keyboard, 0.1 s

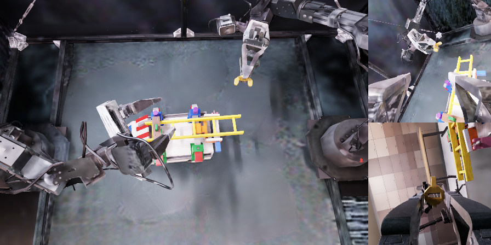R 157 584 330, -40 17 -90, 16 98 11, 25. L -36 493 190, 76 26 60, 39 56 -73, 60. Camera 822, 1 94 34, 100 -1 0

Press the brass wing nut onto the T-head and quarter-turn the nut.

R> a4 r8 s9 k4 e1 x25 L> d8 f3 k2 q3 l2
